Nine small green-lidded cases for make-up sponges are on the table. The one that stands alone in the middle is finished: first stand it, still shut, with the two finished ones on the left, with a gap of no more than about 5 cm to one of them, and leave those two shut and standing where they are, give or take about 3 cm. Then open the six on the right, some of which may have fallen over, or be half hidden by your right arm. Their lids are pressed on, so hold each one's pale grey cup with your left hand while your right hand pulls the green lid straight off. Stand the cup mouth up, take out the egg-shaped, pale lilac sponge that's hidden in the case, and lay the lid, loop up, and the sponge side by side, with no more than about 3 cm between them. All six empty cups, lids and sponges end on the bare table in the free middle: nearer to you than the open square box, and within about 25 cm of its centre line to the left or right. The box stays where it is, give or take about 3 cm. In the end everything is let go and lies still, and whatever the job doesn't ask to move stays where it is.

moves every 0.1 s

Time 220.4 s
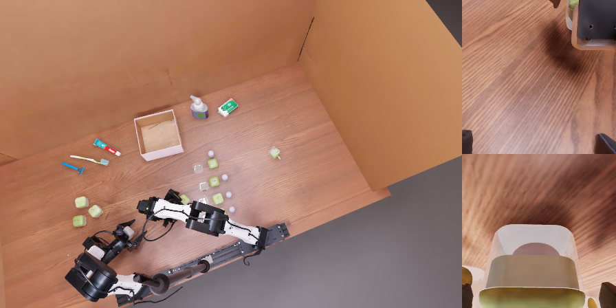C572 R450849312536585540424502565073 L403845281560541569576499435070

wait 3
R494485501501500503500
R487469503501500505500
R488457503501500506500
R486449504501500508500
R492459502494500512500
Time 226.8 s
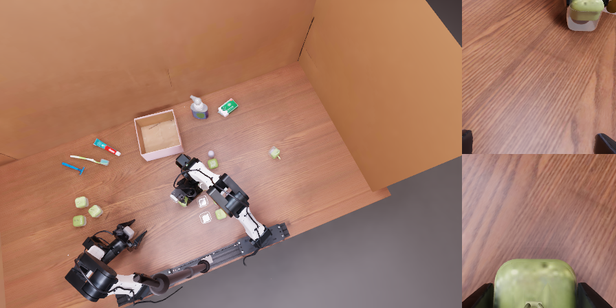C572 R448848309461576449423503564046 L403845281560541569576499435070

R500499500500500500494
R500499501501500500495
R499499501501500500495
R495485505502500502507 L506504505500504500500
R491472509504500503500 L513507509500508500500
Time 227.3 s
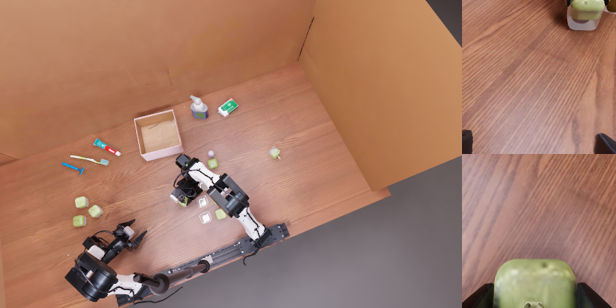C572 R448847308461576448423504564046 L403845282561541568575500434070

R488470511505500504500 L513508509499508500500
R483463509505504505500 L516510511498509499500
R483461502503508503500 L517511514499510499500
R474469492500512501500 L519513516498512499500
R463478485500513501500 L518513516498511499500
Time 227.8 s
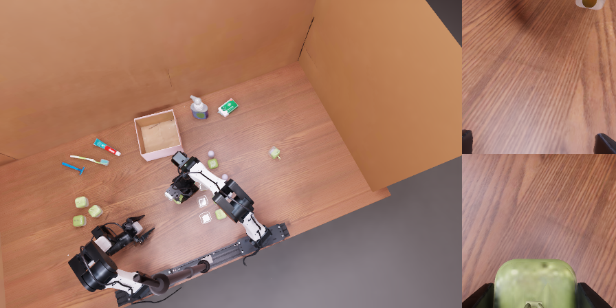C572 R442835309454577455427496568046 L411849286570541558564500423070

R470489486498510499500 L511509513499508499500
R473497483495512497500 L509507510498504499500
R470499484496513497500 L508507510
R476500485497512497500 L508506508
R480512480495511495500 L512507504495499496500
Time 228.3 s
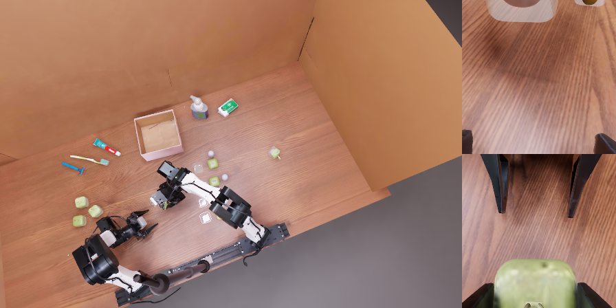C572 R429833303448575460435495576046 L414851291572542555559505419070

R481523482495512494500 L515509503495499496500
R488521486496509494500 L514507500494499495500
R498530488495507492500 L513507498493499494500
R504538493496505492500 L511507499494499495500
R506542493496503492500 L511507499495500496500
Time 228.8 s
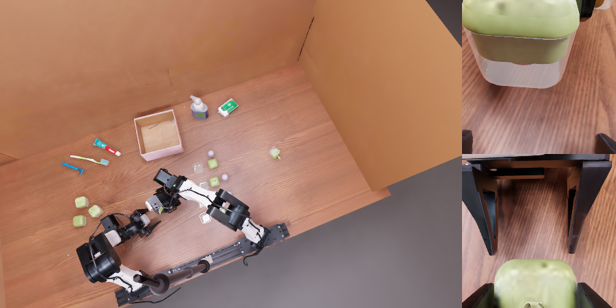C572 R424838300445575464441496581046 L417852294572541556560505420070

R506542492496502492500 L511507498495500496500
R505536492496501493500 L510507497495500496500
R504527494497501494500 L512508499495500496500
R503521495497500494500 L513509500495500497500
R503518495498500495500 L514509499494500496500
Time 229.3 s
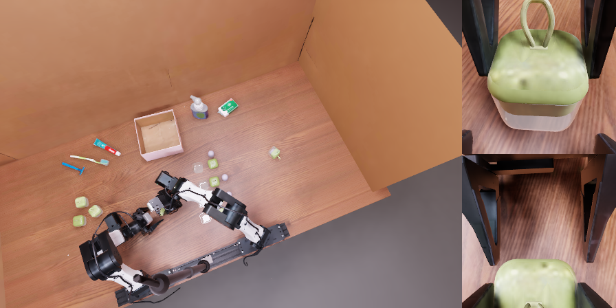C572 R425844299447576463442499582046 L419853296572540556559505420070

R502518495498500495500 L513509498493499496500
R502517495498500495500 L512509499494499497500
R502516496498500496500 L511510499494499497500
R502513497498500496500 L511511498493499497500
R501507499 L508510496493499497500
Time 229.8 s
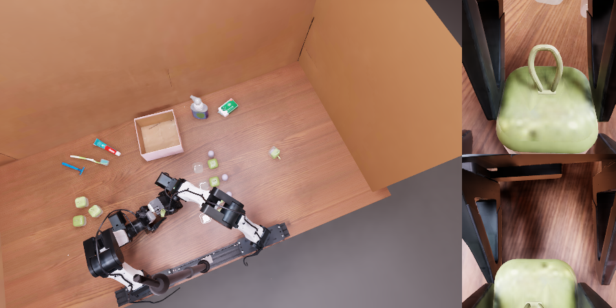C572 R426848298450577461442503581046 L423853297573539556559504420070

R500503499 L506509495493499498500
L504508495495500499500
L504508496495500499500
L504508496496500499500
L504508496496500499500
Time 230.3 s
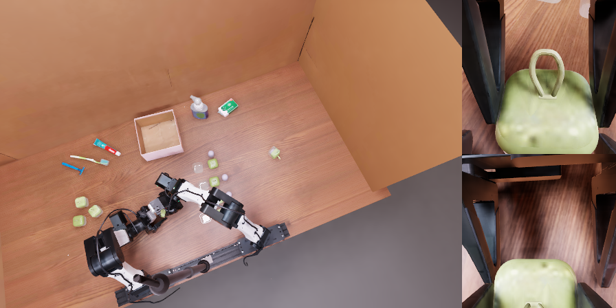C572 R426848297450578461442504581046 L423854297573540555560500420070

L503506496497500500500
L501504498
L501502499
L501502499
L501502499
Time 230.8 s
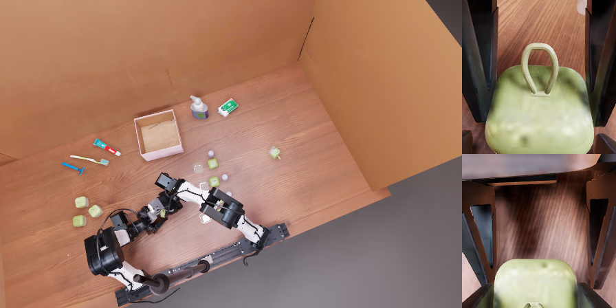C572 R426848297450578461442504581046 L424855296573541554560500420070

L500502499
L500502499
L500502499
L500502499
L500502499
L500502499
L500502499
L500502499499500500462
L500502499499500500462
L500501498499500500481
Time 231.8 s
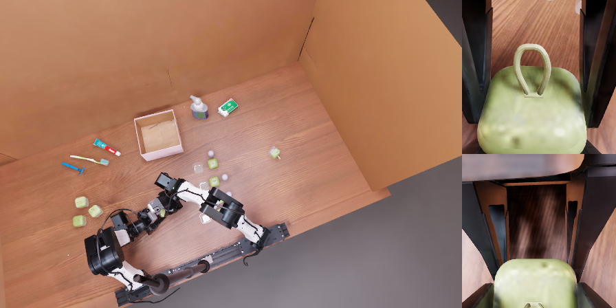C572 R426848298450578461442503581046 L424855296574540554559499420044

L499501500499499501489
L499501500499499501489
L499502500499499501489
R494485499500499505500 L497509497496498503490
R488472499500499510500 L495516495493497505490
R487470499500498510500 L495517495492497505490
R487457502499498515500 L493524493490495508490
R486443506499497520500 L491532491487494511490
R491437512499496523500 L490536489484493512490
R495430515499495526500 L489540487482493513490
R493426516499495527500 L488540488483493514490
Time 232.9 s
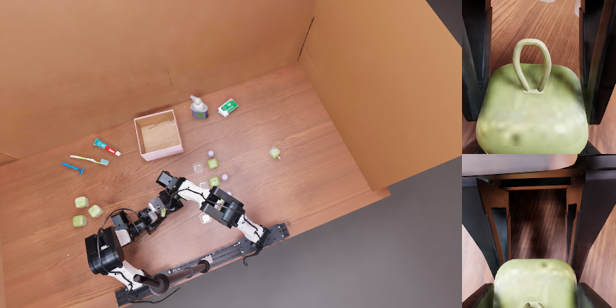C572 R426846298448574458441504581046 L425855297574540554559499419044

R492428515501495525500 L487539488483493514490
R491433515504497523500 L486539487483493514490
R493458507503497515500 L487539487483492514490
R497474502502497510500 L487539487483492514490
R497478503502498508500 L486539487483492514490
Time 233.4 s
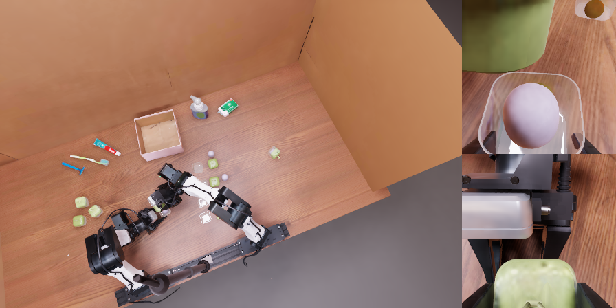C572 R424833301437564457440495579046 L425855297574540554559500419044

R498479504503499507500 L486539489483492514490
R494488499503500503500 L487533491486494512490
R491496494504501500500 L488528492488494510490
R490502491504501497500 L490525492489495509490
R491506490503502495500 L492522492490496508490
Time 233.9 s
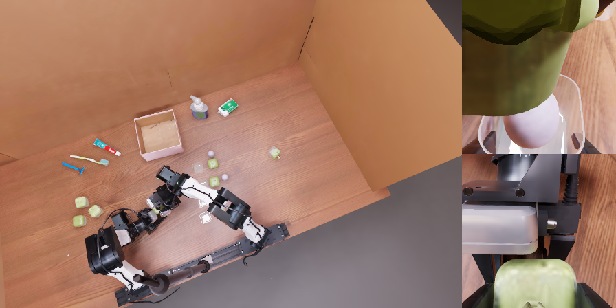C572 R422833299438566457439494579046 L425855297574540554559500419044

R492507494503503495500 L492521492491496508490
R498506499502504493500 L493517494492497506490
R502505502502504492500 L494514495494497505490
R505504502502503491500 L495511496495498505490
R505503502502503492500 L496508496496498504490
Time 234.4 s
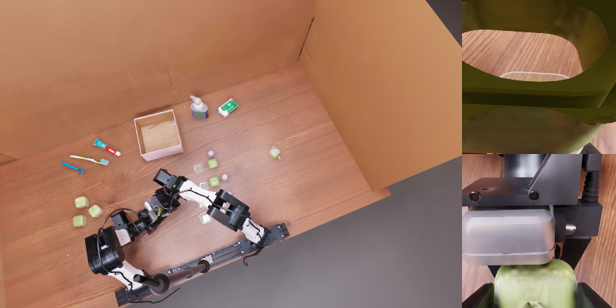C572 R423835297443571459440499580046 L425855297574540554559500419044

R504502502502503493500 L496506497497498503490
R504501502502503493500 L497503498498499502490
R503500502502502494500 L497502498
R500499502502501497500 L497502498
R498500502 L497503499
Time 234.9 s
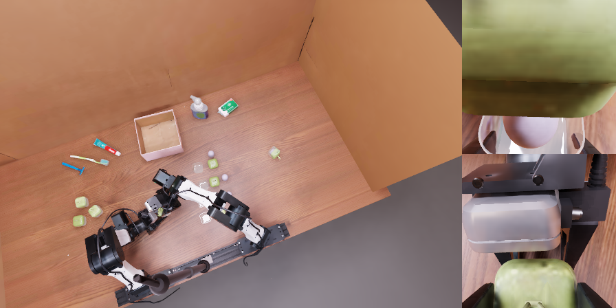C572 R425835297448575460441503581046 L425855296575540554559499419044

R499501502 L497503500
R499501501 L496503499
L496503500
L497503500
L497502500
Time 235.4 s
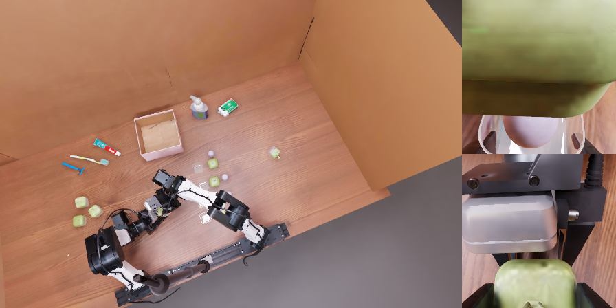C572 R425835298448576461441502581046 L425855296575540553558499419044

L497503500
L497503500
L497503500
L497503500
L497502500
L497502500
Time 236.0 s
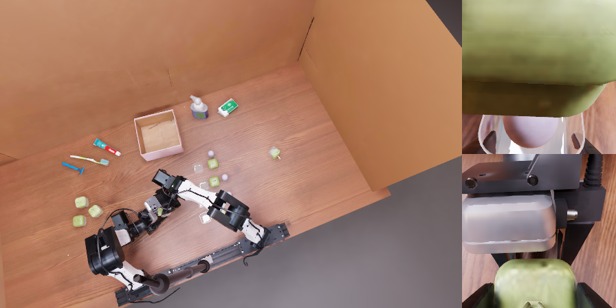C572 R425835298448576461442502581046 L425855296574540553559499419044

L497503500
L497503501
L497503501
L497503501
L497502501
R514500505500500499500 L498501501500499501490
R528499510 L498500501501499501490
R539500513 L498500501
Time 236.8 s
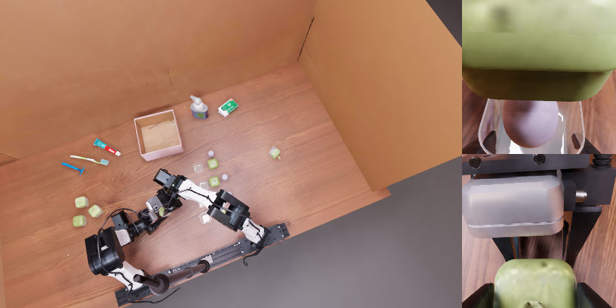C572 R429837299451578461442505582046 L425855296574540553559499419044

R547499516501500500500
R535493509502499503500
R526500505502498504500
R524511502501497504500
R520522501500498503500
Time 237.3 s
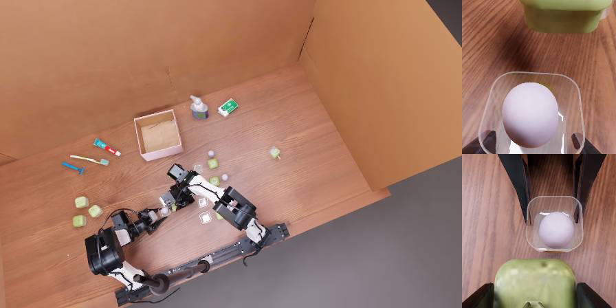C572 R441841303451579462443505582046 L425855296574540553559499419044

R514527501500498503500
R509527497499498502500
R510530495
R511528494497499500500
R510523495
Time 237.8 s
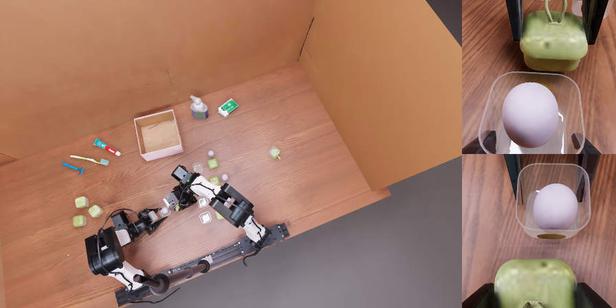C572 R441850304450578463442501582046 L425855296574540553559499419044

R510517495
R510513495
R510509495497499500517 L499500500500500500527
R509507496498499500517 L499500500500500500527
R509506496498499500510 L497500502500500501517
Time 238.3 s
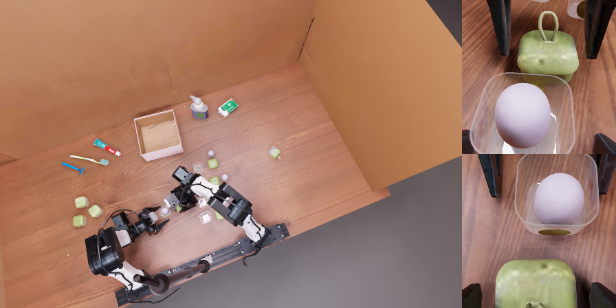C572 R441852304450578463442502582062 L426855295575540553558498419069

R509506496 L496501505
R509506496 L496500505
R507505497 L496500505
R499489502500500502500 L492500502
R492473506502500504500 L488499500
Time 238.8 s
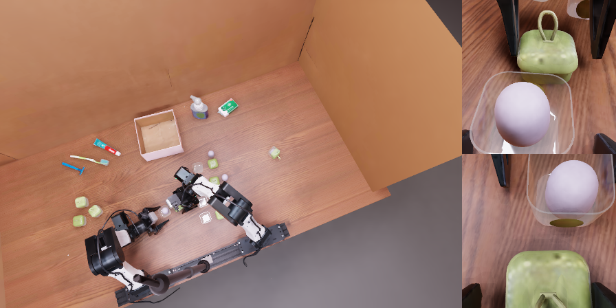C572 R443853303451578461442504581062 L425855295575540553559497419069

R488467508503500504500 L487499499
R482460510505505503496 L485498499503500503500
R478455508507511501500 L484498498504500503500
R479460504507517495494 L482497498504500504500
R480468499506521489494 L481496500505501504500
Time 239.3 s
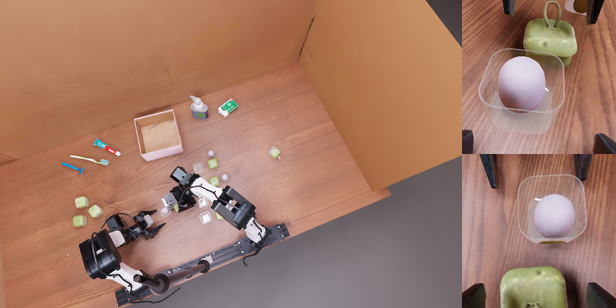C572 R440846302451580466448505586056 L421854291575540553560492420069

R482475499506525486494 L479495502506501505500
R484478502507527486494 L477495505507501506500
R484477505508527487494 L468490512509498506500
R483476506508527488494 L459485518509494506500
R484477508508522492494 L462484521510494505500
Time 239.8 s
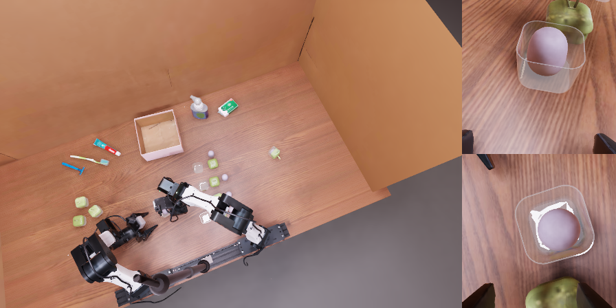C572 R437844298464591479473512596045 L411854289570545555565491424069

R484480508508520493494 L462480525511494504500
R485484506508519493494 L460475528511493502500
R484487505507518493494 L459471530512492501500
R484492503507518492494 L463469530512492499500
R485494504507518492494 L469468528512493498500
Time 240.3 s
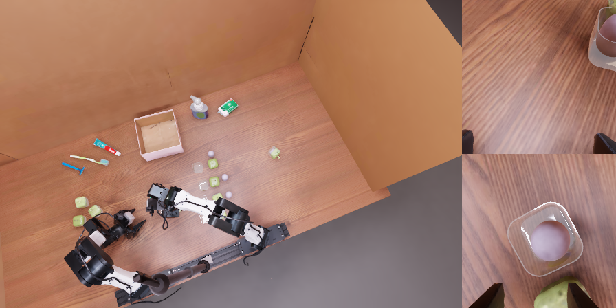C572 R434841297473596489493510599034 L398853294561550562574494433069

R484492505507516494500 L473468527513495498500
R484492505507517493494 L482470523513497498500
R483493504508518492495 L489471520514500498500
R484497504508515495495 L493472518514501498500
R487499505507512498500 L493472518514501498500
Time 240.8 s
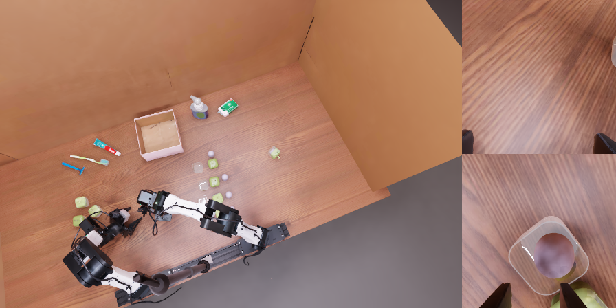C572 R430843296483598495509507599026 L394852295558551564577492436069

R491500506506509499500 L493472518514501498500
R490499506506507500500 L493472518515502499500
R489499505506505500500 L496474515514502498500
R488499504506504501500 L500478511512502497500
R488496504505503501500 L502482507510502497500
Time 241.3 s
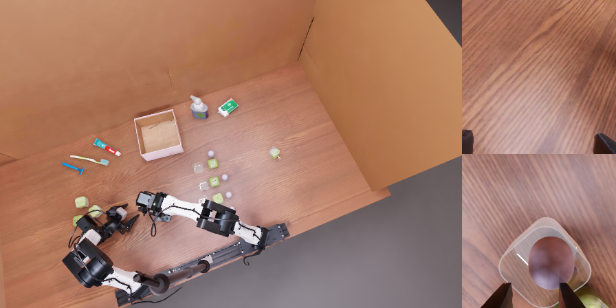C572 R430846296486599497515505599026 L392848299558546567576497436069

R489493504505503502500 L502487505507501497500
R489491504505502502500 L502492503505501498500
R491491504505502502500 L501495501
R490491504505502502500
R491491504505502502500
